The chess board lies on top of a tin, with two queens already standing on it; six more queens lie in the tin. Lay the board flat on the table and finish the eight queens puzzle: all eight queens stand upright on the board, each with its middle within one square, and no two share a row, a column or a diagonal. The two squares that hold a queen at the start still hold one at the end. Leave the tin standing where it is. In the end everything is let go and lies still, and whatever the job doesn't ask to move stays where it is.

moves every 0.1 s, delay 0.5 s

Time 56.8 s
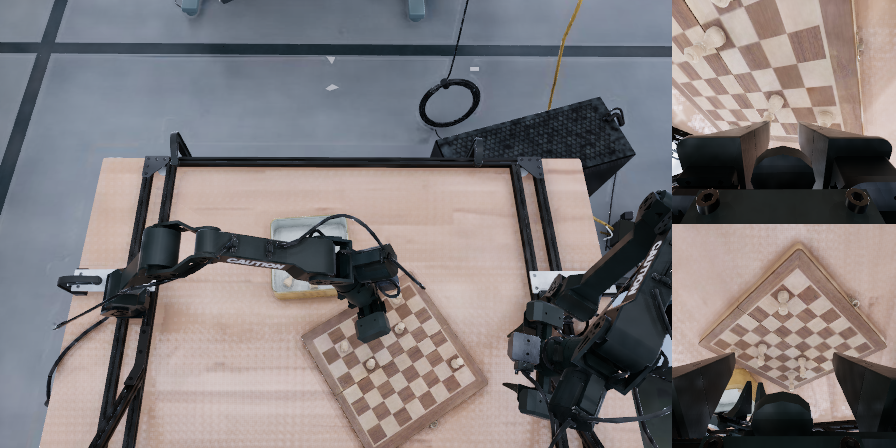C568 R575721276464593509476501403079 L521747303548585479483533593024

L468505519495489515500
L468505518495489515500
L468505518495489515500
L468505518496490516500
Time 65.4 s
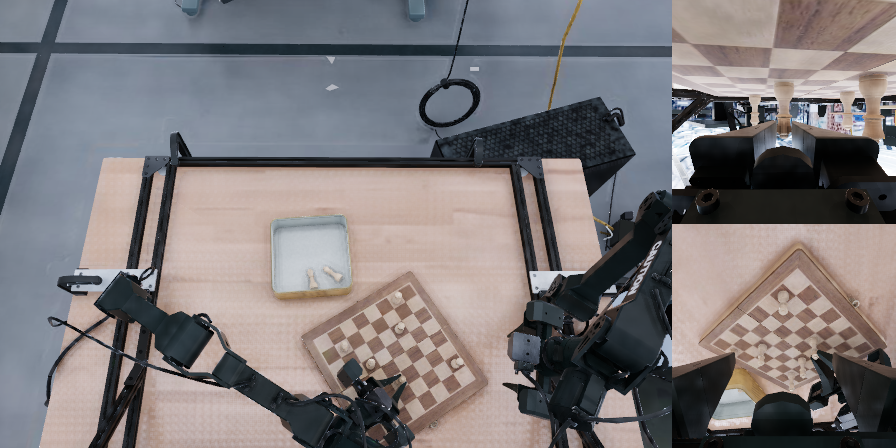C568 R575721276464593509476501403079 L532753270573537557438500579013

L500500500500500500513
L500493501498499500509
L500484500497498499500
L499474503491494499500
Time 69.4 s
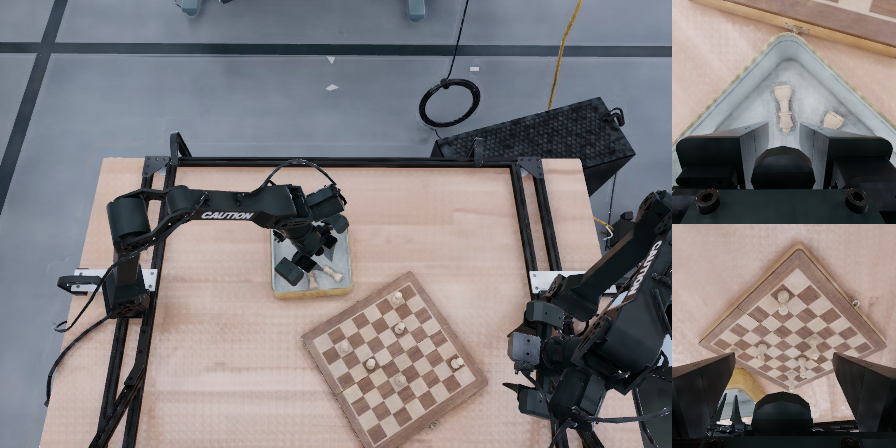C568 R575721276464593509476501403079 L494758331535591478435507424024

L500504500497498500500
hold
hold
hold
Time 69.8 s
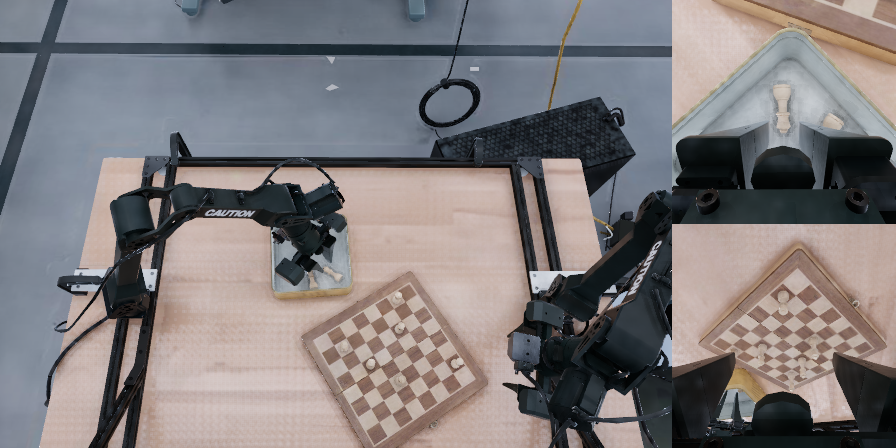C568 R575721276464593509476501403079 L494760331536589474439502421024

hold
L502502499
L502506499
L501509499
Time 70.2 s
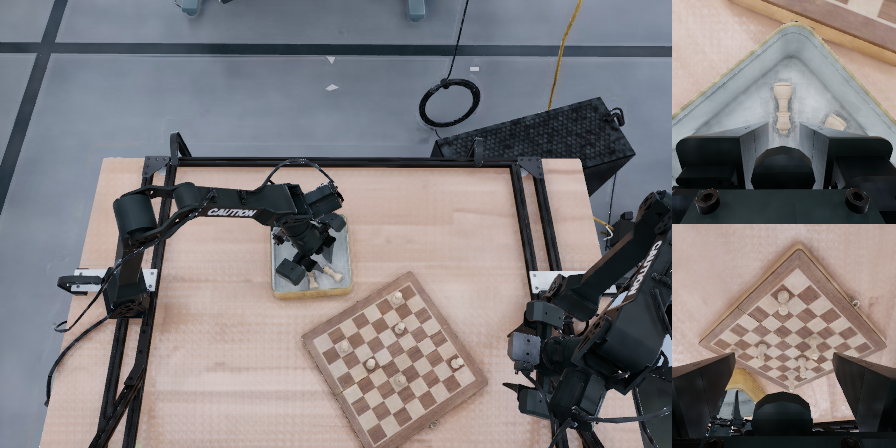C568 R575721276464593509476501403079 L494762331537589472440499420024

L500510499
L501507500
L500505500
L500502500500500500483
L500501501500499500483
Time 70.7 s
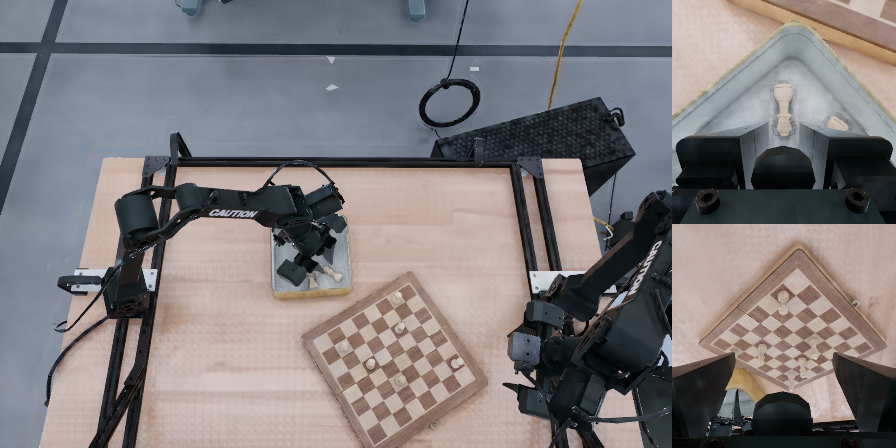C568 R575721276464593509476501403079 L495763331537588472440499420024

L500500500500499500490
L500500500500500500495
L500500500500500500495
L500500500500500500495
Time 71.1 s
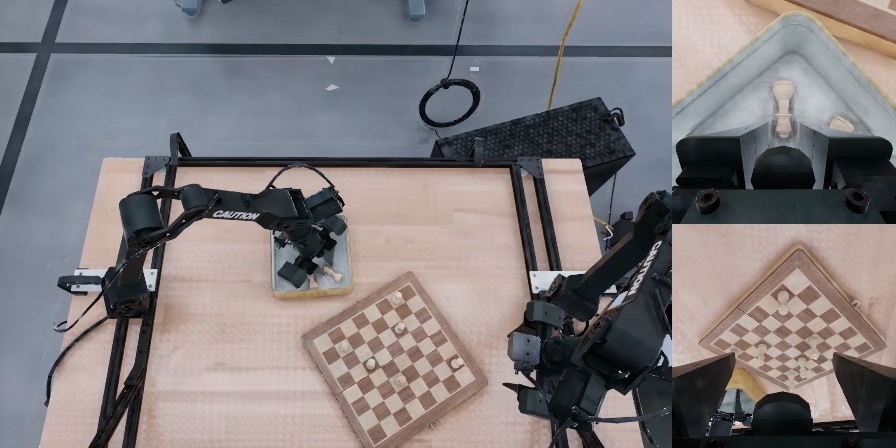C568 R575721276464593509476501403079 L495766331537588472440499420021

L500494500501501500490
L499488500502502500490
L500474500507506499504
L500464500512509498500
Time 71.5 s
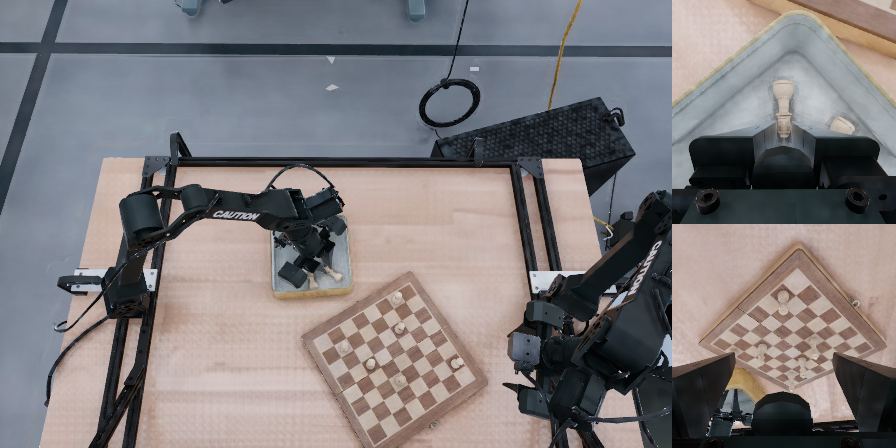C568 R575721276464593509476501403079 L495766331537588472441499419013

L500460500515512498500
L500461500516513498490
L501465497516513498490
L502469494516513497504
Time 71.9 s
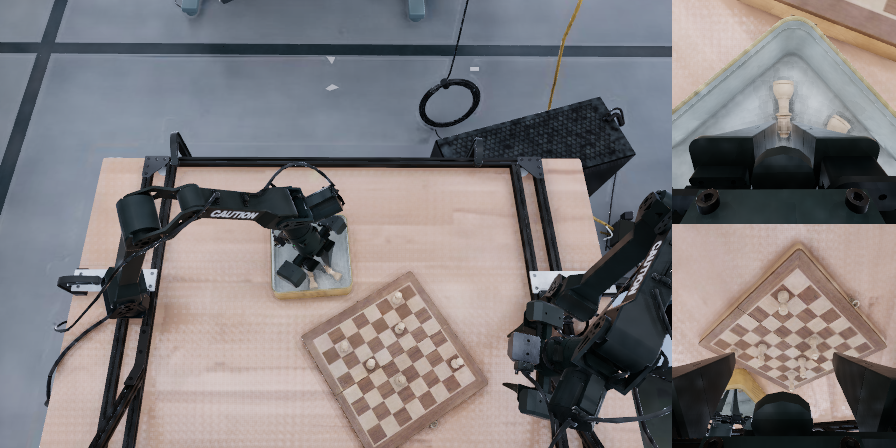C568 R575721276464593509476501403079 L495762331536589473439501421013

L502475490515512497500
L502478488515512498500
L504484483516512498490
L504488481516513498490
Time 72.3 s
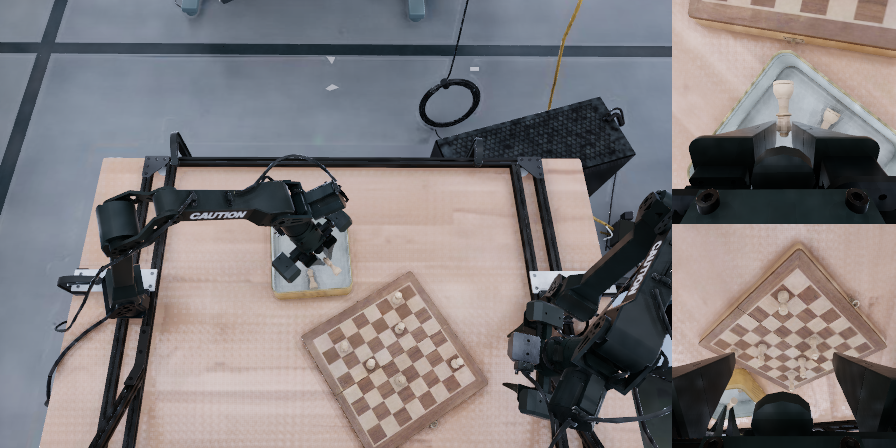C568 R575721276464593509476501403079 L495748331535592485427517434013

L505494477516513498504
L506497475516513497500
L506501472516513497500
L507504470515513498490
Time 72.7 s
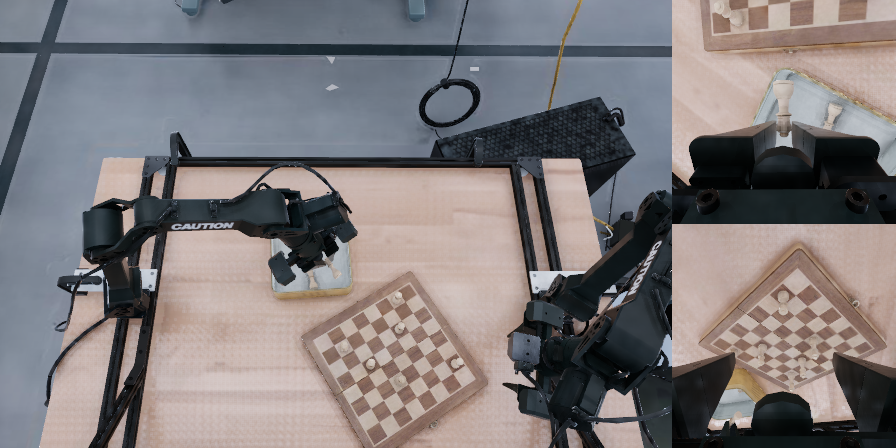C568 R575721276464593509476501403079 L496738326537593498418532453013

L507504470515512498490
L506504470516512498504
L506504470516512498500
L507504470515512498500
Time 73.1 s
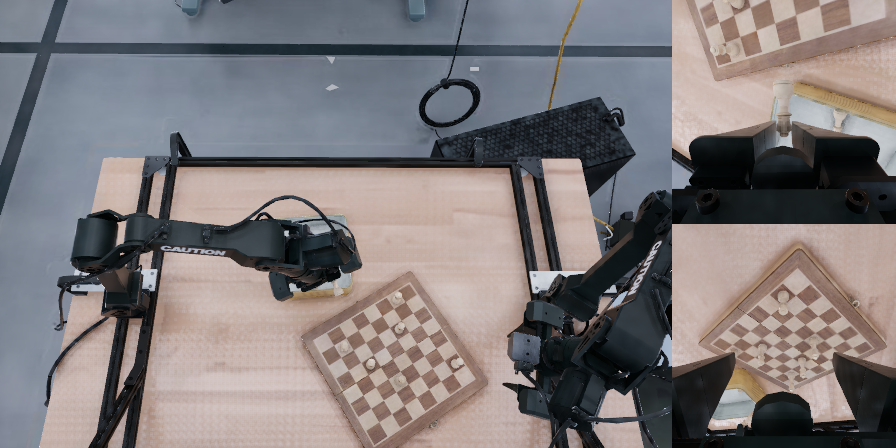C568 R575721276464593509476501403079 L498736316541591511412542478013

L507504470515513498490
L507504470516513498490
L507503470516513498504
L507503469515512497500
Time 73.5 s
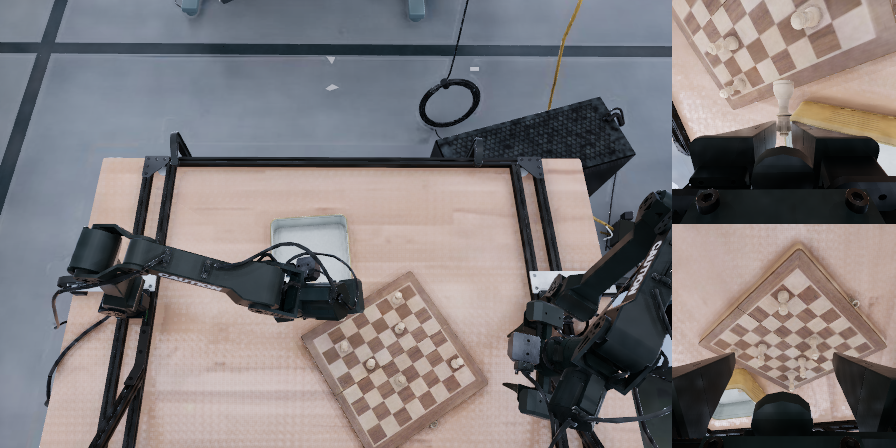C568 R575721276464593509476501403079 L500738304546586523412547503013

L507503469515512497500
L507502470516512497490
L507502469516513498490
L507503469515513498504
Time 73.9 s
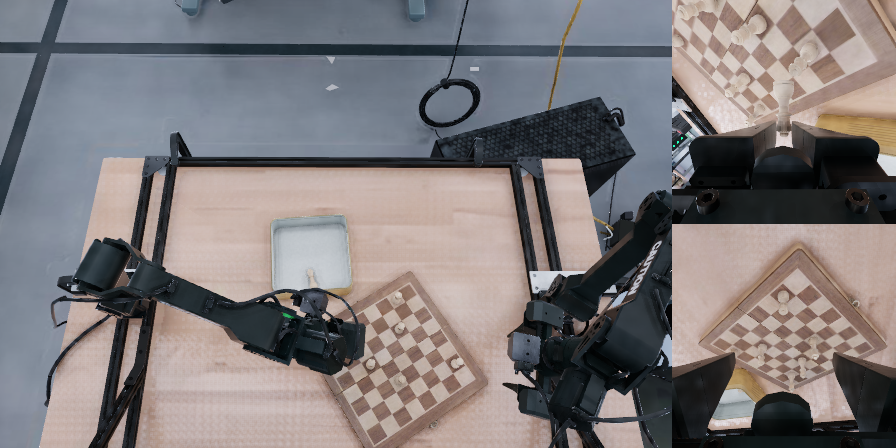C568 R575721276464593509476501403079 L503740292554579531416546530013

L507504471515513498500
L507503474515512498500
L505505479516512498490
L504506483516512498490
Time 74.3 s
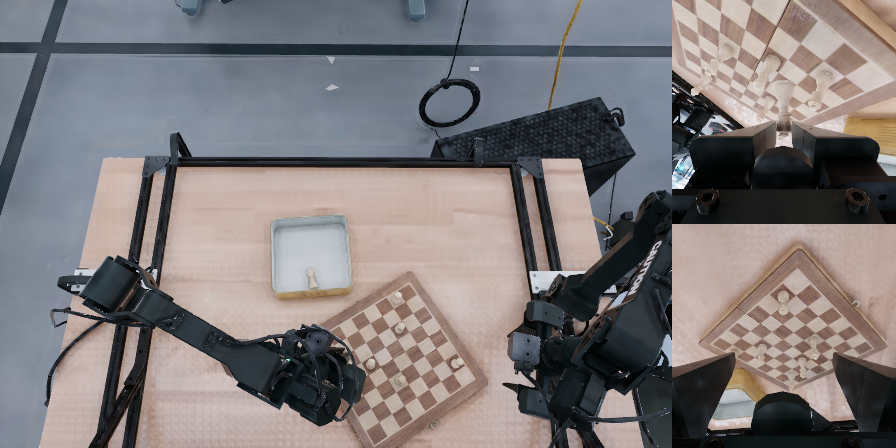C568 R575721276464593509476501403079 L505742280562569537425539554013

L503509490515512498504
L502510495515512498500
L501511498514511498490
L501509499512510498490
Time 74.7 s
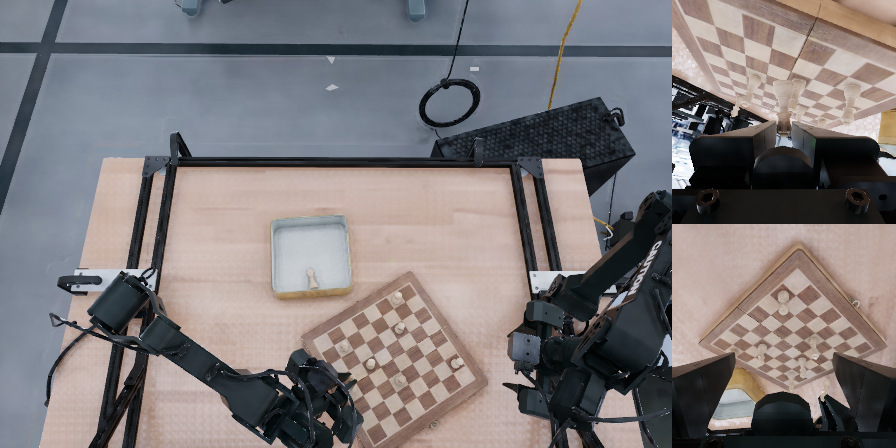C568 R575721276464593509476501403079 L507744269571559538438527574013

L500507500508507498504
L500507500506505499500
L500506500504503500490
L501504500503503500490
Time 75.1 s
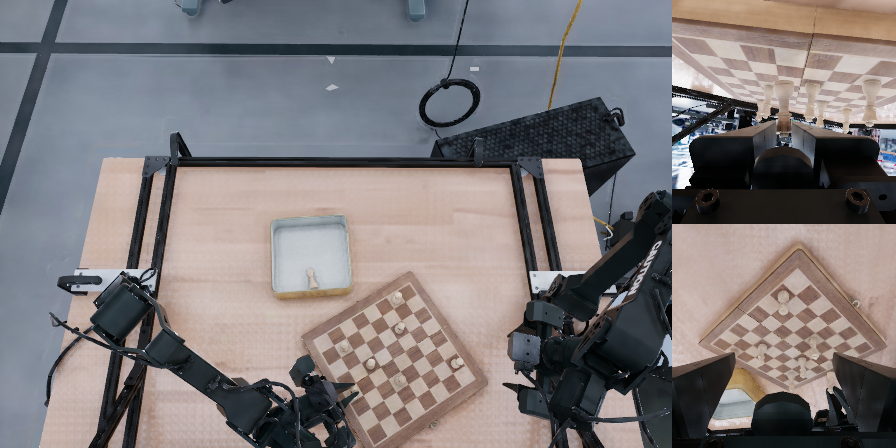C568 R575721276464593509476501403079 L508748265579549536453512587013

L500504500503502500504
L500504499
L500505499501501499490
L501504499
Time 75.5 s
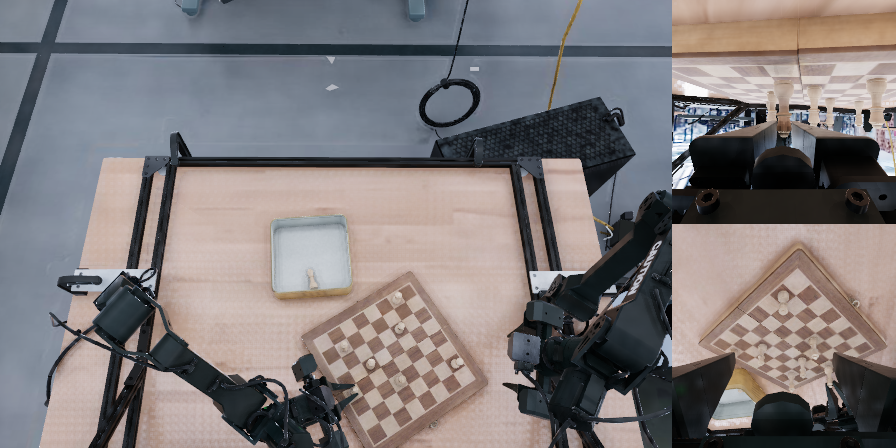C568 R575721276464593509476501403079 L508751265583544533462503592013

L500503500500501500504
L500502500
L499503500
L499502500500500501490
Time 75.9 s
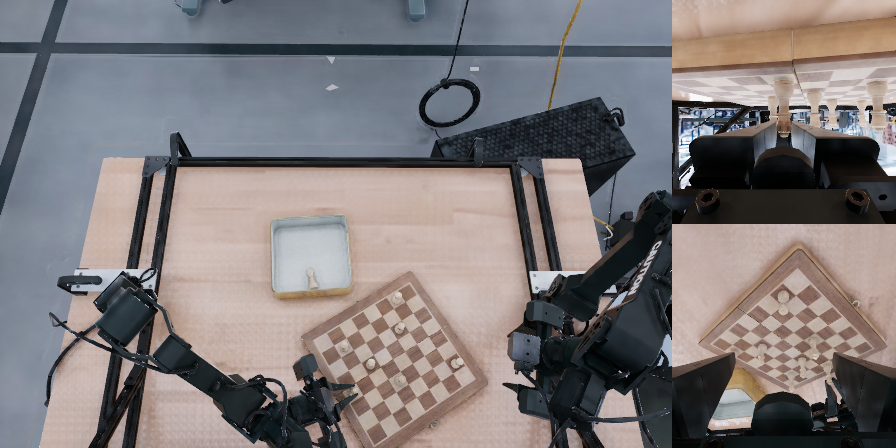C568 R575721276464593509476501403079 L508753265584543533464500593013

L499502500
L500501501500500500504
hold
hold
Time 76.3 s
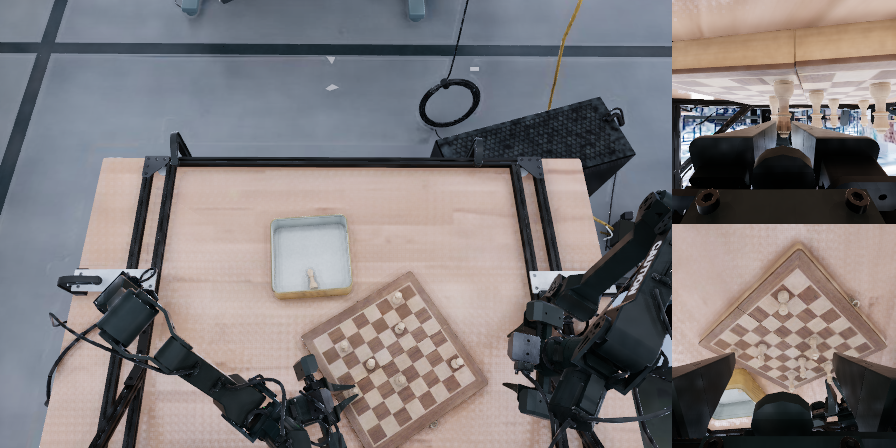C568 R575721276464593509476501403079 L509753265585542532465500594013

L500501500501500501490
hold
L500500500500500500504
hold
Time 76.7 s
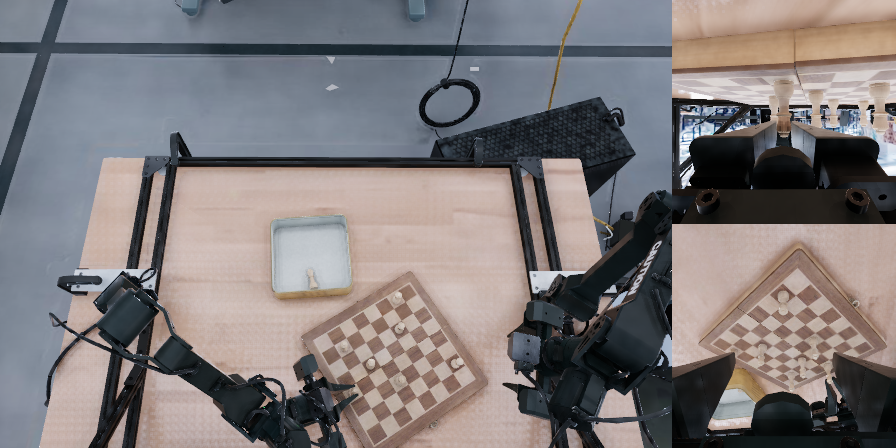C568 R575721276464593509476501403079 L509753265585542532465501593013

hold
L500500500500500500514
L500501500500500500512
L499492501499499501508
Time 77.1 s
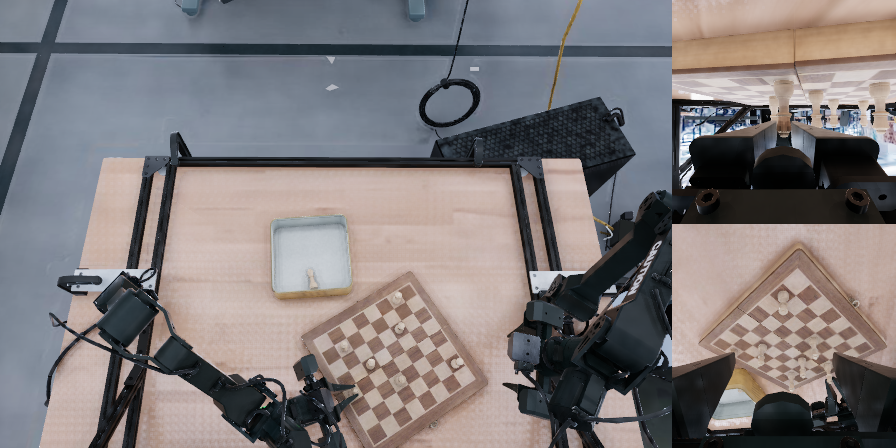C568 R575721276464593509476501403079 L509753265585542532465500594013

L500480501497498500500
L499472506493495502500
L496470511490492505500
L493478520486490506500
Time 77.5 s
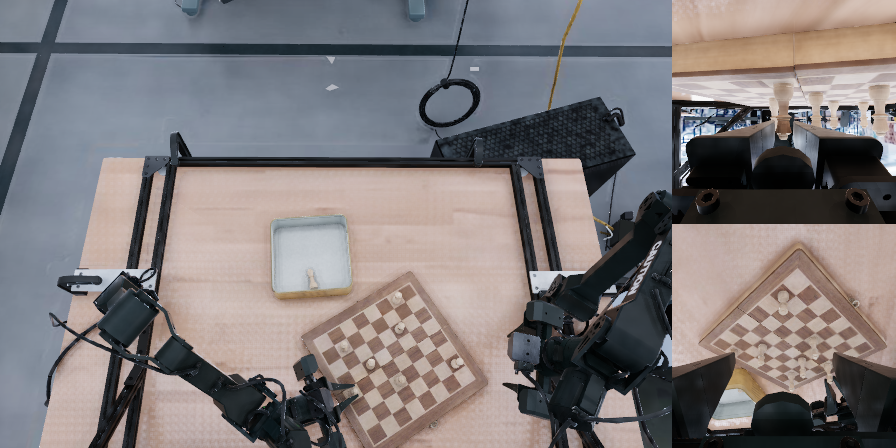C568 R575721276464593509476501403079 L508754265585543532465500594020

L491489527485489506500
L490498532484489507500
L488502532484489508500
L488503533484489507500
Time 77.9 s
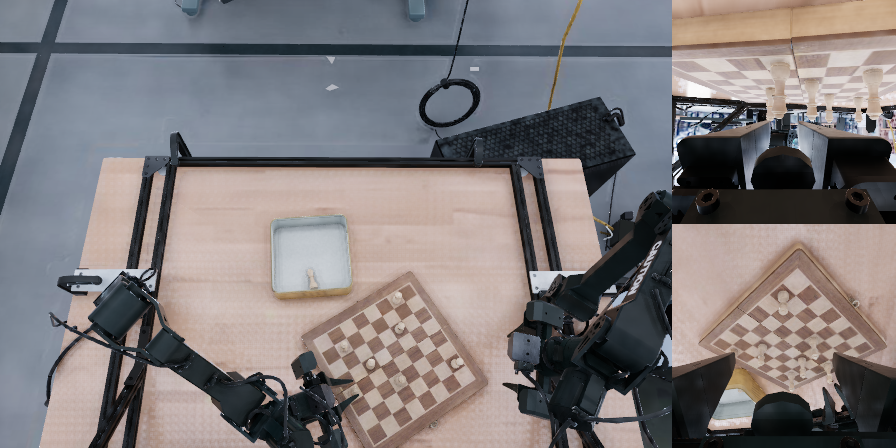C568 R575721276464593509476501403079 L508747267581547533461503592024

L488504533484489507500
L488503533484488507500
L488503533484488508500
L489503533484488508500
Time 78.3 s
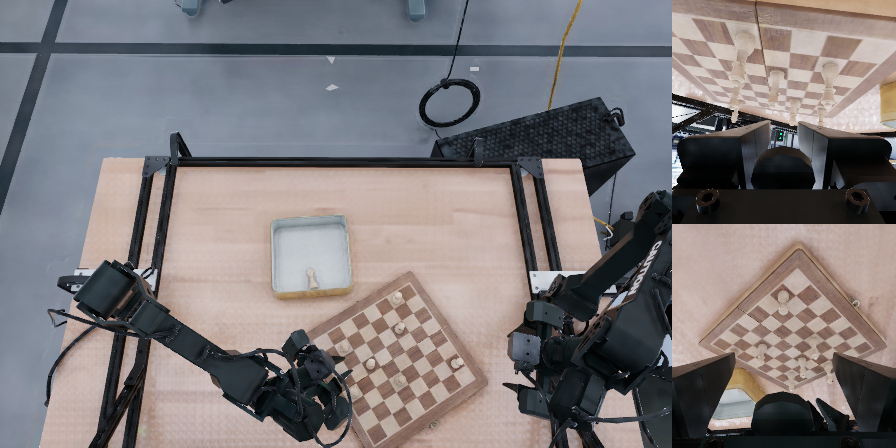C568 R575721276464593509476501403079 L504744278570563534446516582024

L489503533484489507500
L489503532484489507500
L488503533484489507500
L489502533484488507500
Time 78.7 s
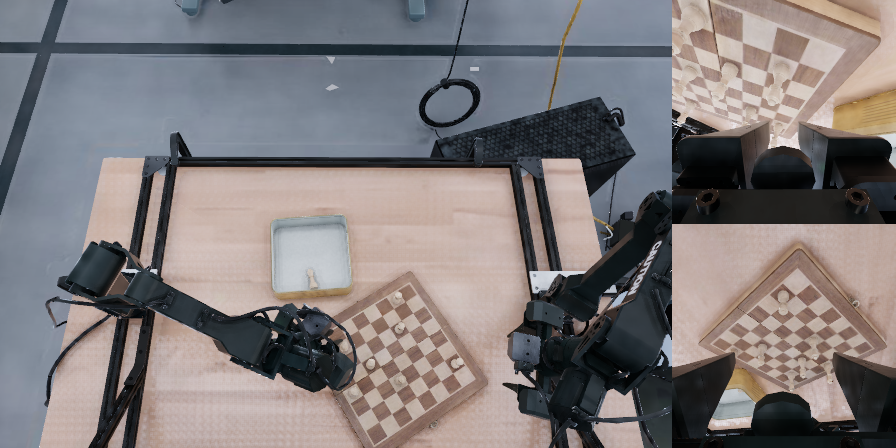C568 R575721276464593509476501403079 L499746291556577530430525567024

L489502533485488507500
L490502532485489507500
L489503531484489507500
L491503528484489507500
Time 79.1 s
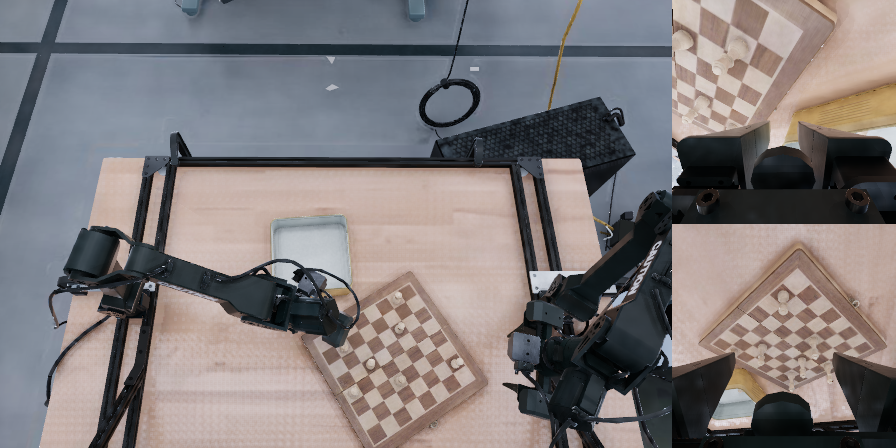C568 R575721276464593509476501403079 L494748305542588520417529548024

L492505526484488507500
L494506520485488507500
L495508515485489507500
L498510509485489507500
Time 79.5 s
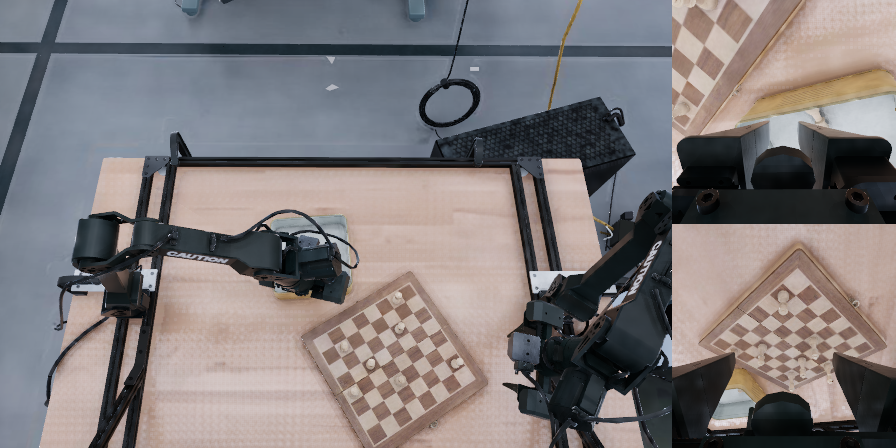C568 R575721276464593509476501403079 L489749318530595506407527526024

L499511505485489507500
L500510502487490506500
L502509501489492505500
L502507500492494504500
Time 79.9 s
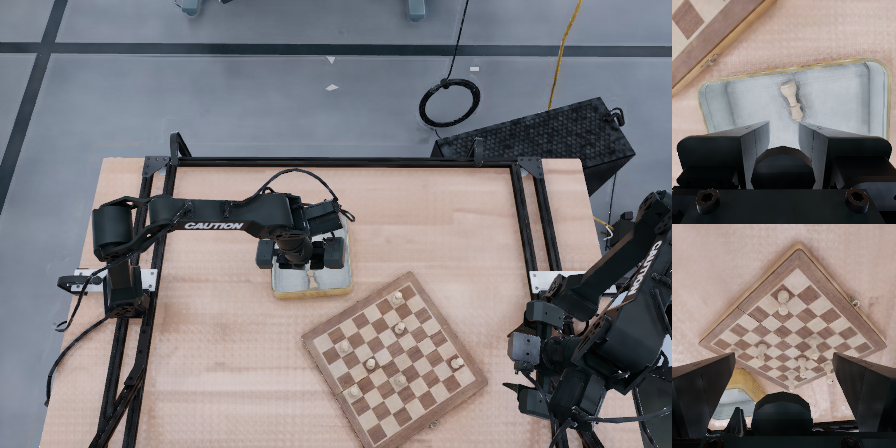C568 R575721276464593509476501403079 L485752328519598489402520505024

L502506500494495503500
L501505500495496502500
L502504500495496501500
L502501500497498501500
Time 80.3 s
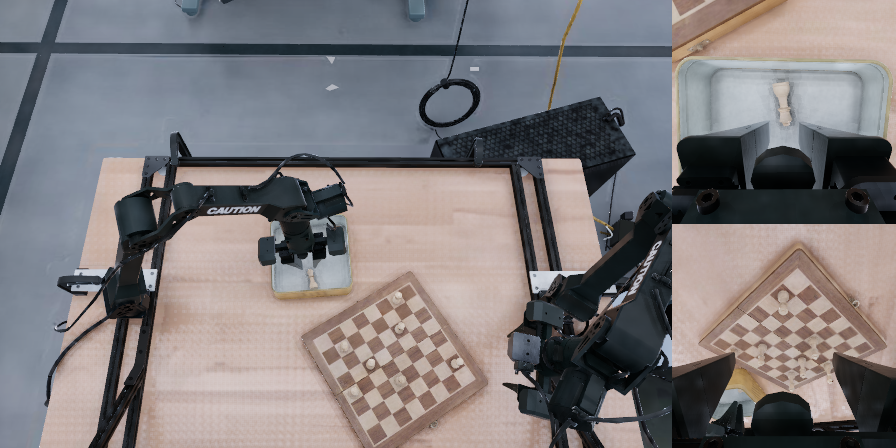C568 R575721276464593509476501403079 L484756329512595472401509487024

L502501501498498500500
L502502501499498500500
L501504500498498501500
L501504500497498501500
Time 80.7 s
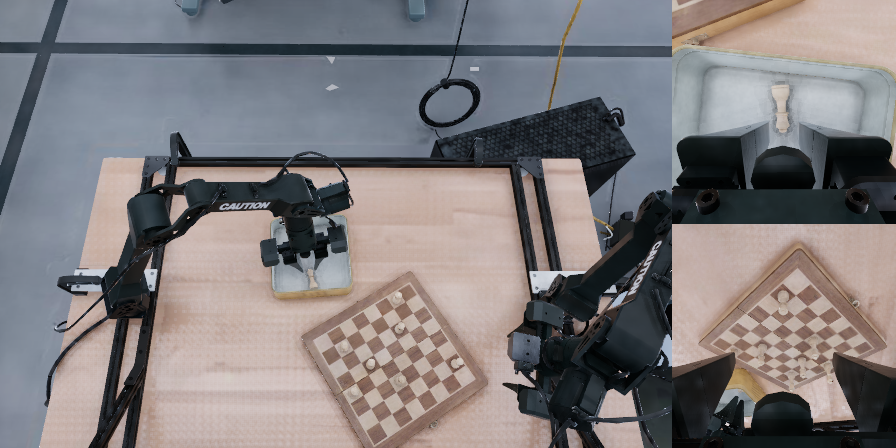C568 R575721276464593509476501403079 L484759329509593464402502480024

L502501500
L502500501
L502499501
hold
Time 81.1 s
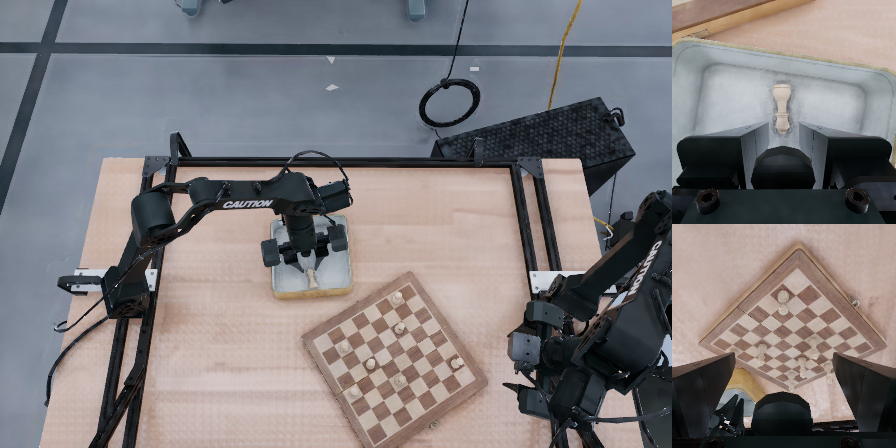C568 R575721276464593509476501403079 L484761329509592461403500477024

hold
L501502499
L501506498
L501509499
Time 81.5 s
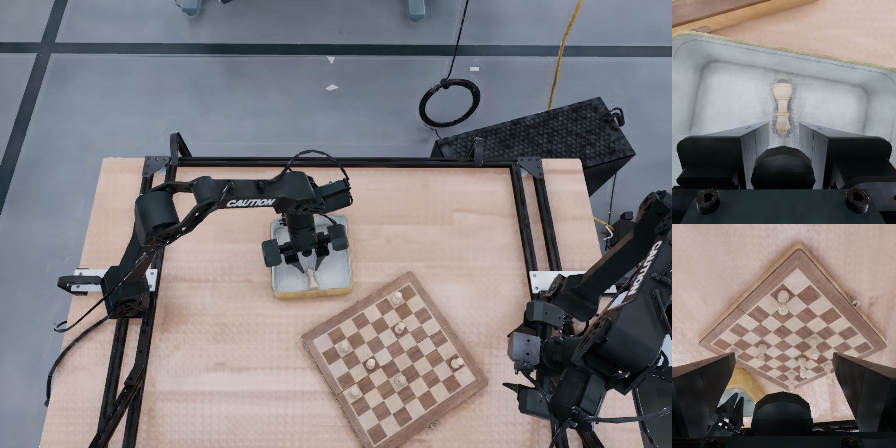C568 R575721276464593509476501403079 L485762329509591459403498475024

L501510500
L501507500
L500504500
L500502500500500500484
L501500500501500500484
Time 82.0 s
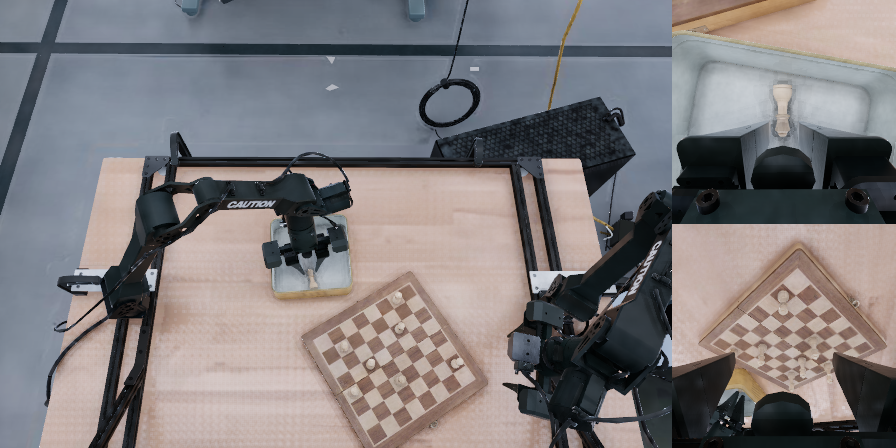C568 R575721276464593509476501403079 L485763329509591459403499476024

L501500501501500500491
L500500500500500500495
L501499501500500499495
L500500500500500500495
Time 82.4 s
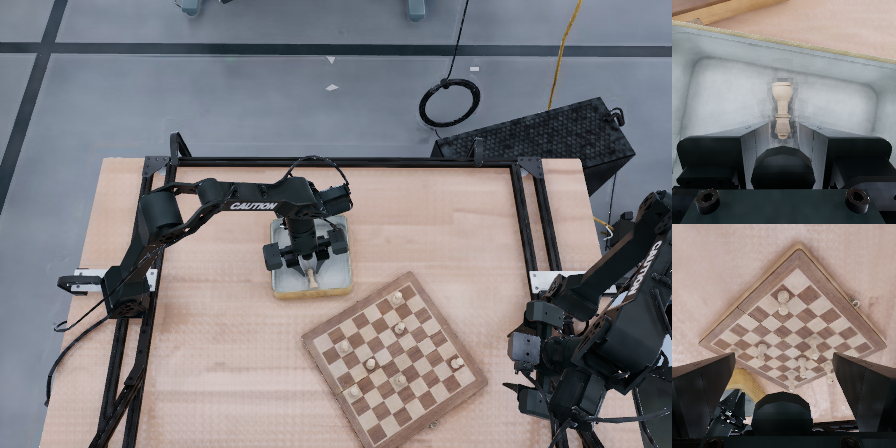C568 R575721276464593509476501403079 L485766329509591459403499476021

L500493500501501500490
L499486500502501499490
L500469500505503497504
L500456499508505496500
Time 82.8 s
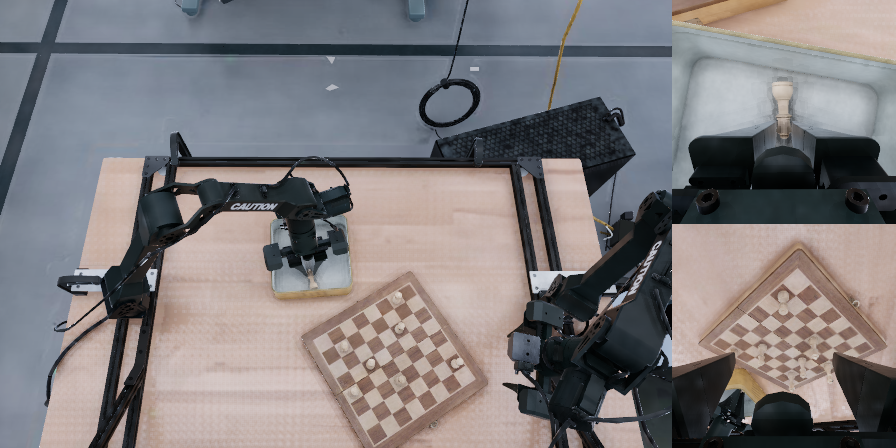C568 R575721276464593509476501403079 L485766328509591460403498476013

L503453497511507495490
L505458496512508494490
L508465492512508494504
L511469489512508494500
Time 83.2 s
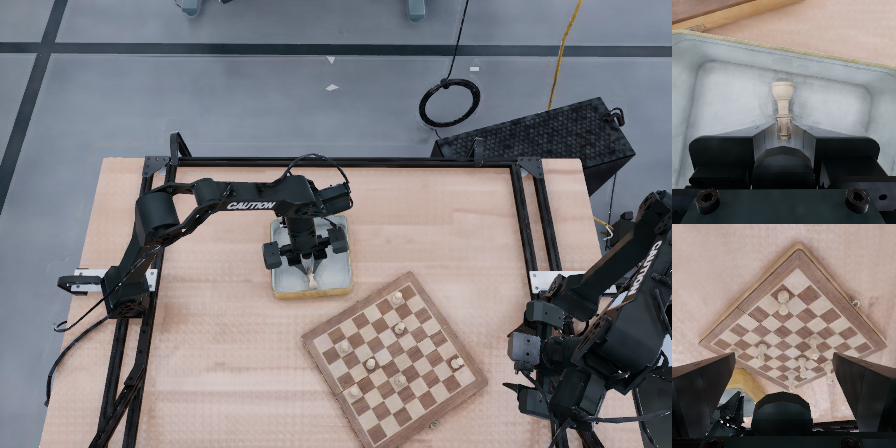C568 R575721276464593509476501403079 L485762329510592461403500476013

L514478485513509493490
L516482483515510493490
L519489479515510493504
L521493478515509492500
